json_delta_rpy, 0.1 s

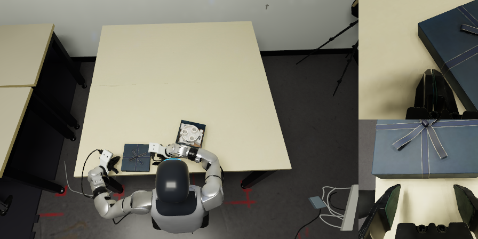R 252 122 33, 3 70 -71, 100 -6 -2, 68. L 258 317 28, 67 -47 -58, -56 -83 2, 0. Camera -108 -12 1171, 46 -1 -89, -4 -100 -1

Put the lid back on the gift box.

{"right": {"position": {"x": 0.3, "y": 4.7, "z": -2.0}, "grip": 0.84}, "left": {"position": {"x": 0.0, "y": -5.0, "z": -2.3}}}
